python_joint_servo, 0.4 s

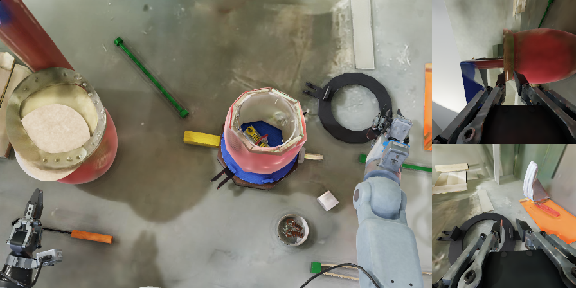R joints -62 77 19 63 21 0 13, 569 -318 87, 85 -17 -49, -18 -98 2, 32. L joints 112 -54 -20 -73 53 -2 -70, 198 429 220, 100 0 0, 0 0 -100, 18. Camera 133 39 1247, 23 4 -97, 18 -98 0
right.servo_j([-1.076, 1.349, 0.338, 1.104, 0.362, -0.001, 0.220])
right.gripper.move(0.032)
left.servo_j([1.961, -0.938, -0.358, -1.274, 0.917, -0.038, -1.217])
left.gripper.move(0.018)

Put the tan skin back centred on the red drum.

right.servo_j([-1.045, 1.329, 0.289, 1.034, 0.425, 0.043, 0.230])
left.servo_j([1.966, -0.962, -0.393, -1.275, 0.950, -0.057, -1.201])
